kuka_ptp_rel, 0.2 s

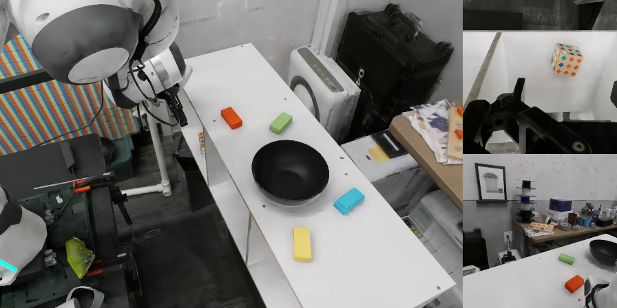R joints -17 47 46 -129 -90 149 95, 428 320 253, 20 9 -98, -9 99 7, 89. Camera 339 -445 974, 20 61 -77, 95 -31 0

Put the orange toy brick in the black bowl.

PTP_REL {A1 -7.58, A2 -5.06, A3 6.74, A4 -2.02, A5 12.73, A6 -1.60, A7 -12.66}
GRIP(89.4)
